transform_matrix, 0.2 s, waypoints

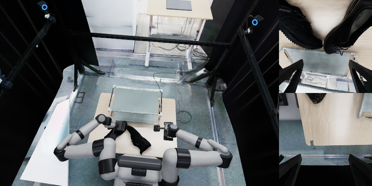R 304 -193 251, 2 -1 -100, 100 -2 2, 89. L 338 188 205, 17 -17 -97, 7 98 -16, 89. Camera -120 5 1418, 55 3 -83, 8 -100 2
right matrix: 0.021 1.000 0.018 0.304 1.000 -0.021 -0.009 -0.193 -0.009 0.019 -1.000 0.251; gripper: 0.089
left matrix: -0.983 0.072 0.172 0.338 0.042 0.984 -0.173 0.188 -0.181 -0.162 -0.970 0.205; gripper: 0.089

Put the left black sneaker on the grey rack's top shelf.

left matrix: -0.971 0.136 0.198 0.340 0.092 0.972 -0.218 0.201 -0.222 -0.193 -0.956 0.190
